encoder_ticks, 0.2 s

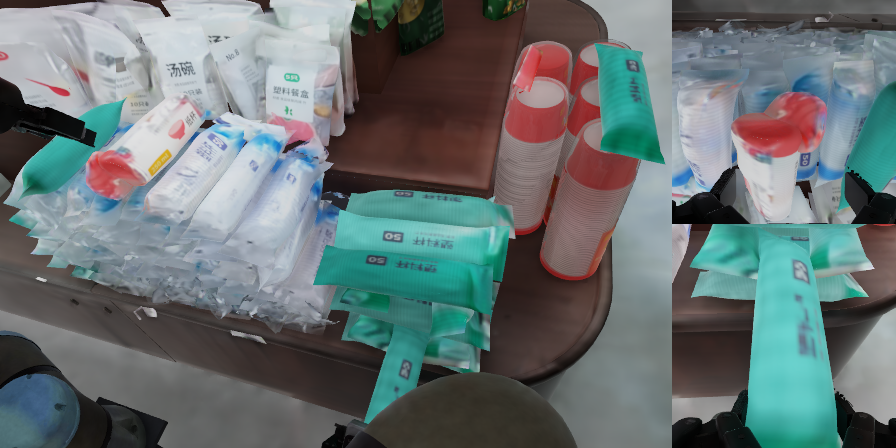R joints 154 -68 154 -194 -123 -119, 162 -81 103, 60 -3 -80, -4 -100 0, 67. L joints 72 -128 112 -103 -81 -15, 370 454 537, 49 2 -87, -1 100 2, 88. Camera -18 -220 965, 55 33 -77, 33 -93 -17
3796,1275,3801,-157,646,700,67,2871,596,3326,871,1126,1882,88

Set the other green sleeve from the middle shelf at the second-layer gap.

3774,1280,3799,-174,655,674,27,2871,596,3326,871,1126,1882,88
